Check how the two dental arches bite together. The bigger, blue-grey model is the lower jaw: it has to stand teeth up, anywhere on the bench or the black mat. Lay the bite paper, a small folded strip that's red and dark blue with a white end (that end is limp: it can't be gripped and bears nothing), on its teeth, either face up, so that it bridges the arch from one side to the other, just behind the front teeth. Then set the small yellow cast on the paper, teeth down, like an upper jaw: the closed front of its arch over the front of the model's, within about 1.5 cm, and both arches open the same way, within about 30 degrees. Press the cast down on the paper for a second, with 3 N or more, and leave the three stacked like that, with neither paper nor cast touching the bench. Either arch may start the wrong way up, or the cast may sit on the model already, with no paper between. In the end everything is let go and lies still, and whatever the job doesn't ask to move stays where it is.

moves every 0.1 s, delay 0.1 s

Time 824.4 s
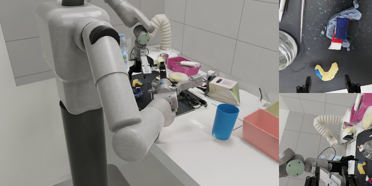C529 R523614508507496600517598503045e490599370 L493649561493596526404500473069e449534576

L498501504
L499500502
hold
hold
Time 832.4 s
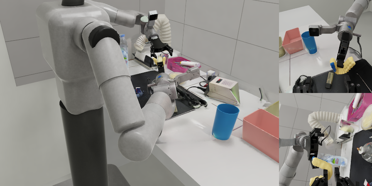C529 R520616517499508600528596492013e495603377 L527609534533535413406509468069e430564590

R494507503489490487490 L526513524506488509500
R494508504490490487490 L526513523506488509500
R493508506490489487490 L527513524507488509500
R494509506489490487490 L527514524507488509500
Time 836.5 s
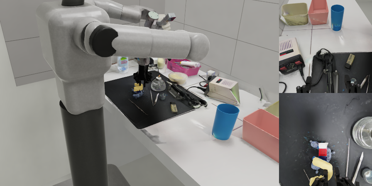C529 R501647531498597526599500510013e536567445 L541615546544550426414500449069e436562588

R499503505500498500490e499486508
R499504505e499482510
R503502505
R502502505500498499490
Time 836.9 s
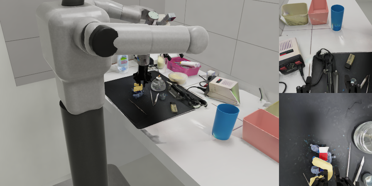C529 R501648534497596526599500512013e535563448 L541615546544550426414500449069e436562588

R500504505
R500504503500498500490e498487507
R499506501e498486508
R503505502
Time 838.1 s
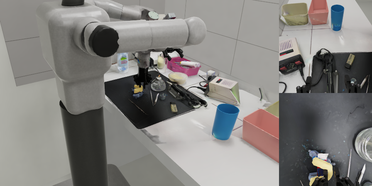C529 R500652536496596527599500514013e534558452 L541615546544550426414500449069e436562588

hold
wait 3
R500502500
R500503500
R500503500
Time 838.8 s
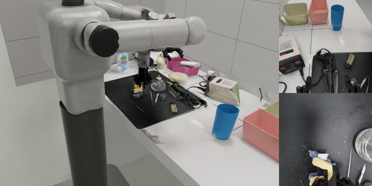C529 R500652536497596527599500514013e534558453 L541615546544550426414500449069e436562588

R500503500
R500503500
R500502499
R500502499
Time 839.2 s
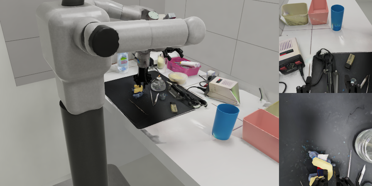C529 R500652536497596526599499514013e534558453 L541615546544550426414500449069e436562588

R500502499
R500502499
R500502499
R500502499
R500502499
R500502499
R500502499
R500503499
R500503499
R500502499
R500500500
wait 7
R500500500500500500523
R500500500500500500523
R500501500500500500520
R500500500500500500505
hold
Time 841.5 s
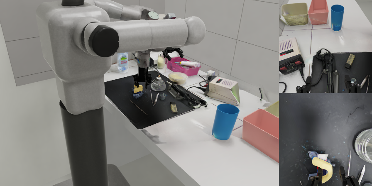C529 R500652536497596526599499514035e534558453 L541615546544550426414500449069e436562588

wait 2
R500486498
R500473497
R504455490
R506447482
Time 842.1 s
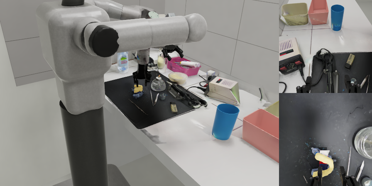C529 R499643534496597525599501515035e535554451 L541615546544550426414500449069e436562588

R507464488
R505486498e500484494
R501498499e499492500
hold
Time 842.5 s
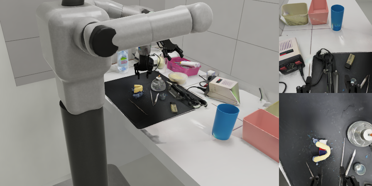C529 R501634531497596526599499514035e536546446 L541615546544550426414500449069e436562588

hold
hold
hold
hold
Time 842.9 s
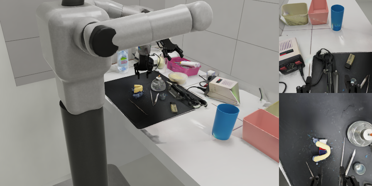C529 R501634530497596526599499515035e536546446 L541615546544550426414500449069e436562588

hold
hold
hold
hold
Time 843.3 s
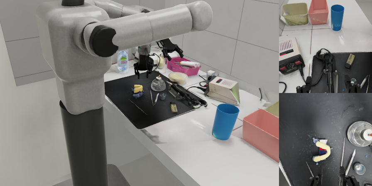C529 R501634531497596526599499515035e536546446 L541615546544550426414500449069e436562588

hold
hold
hold
hold
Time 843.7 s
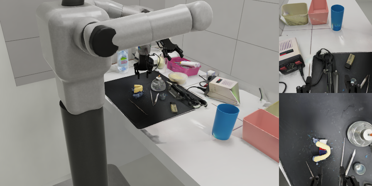C529 R501634531497596526599499515035e536546446 L541615546544550426414500449069e436562588

done
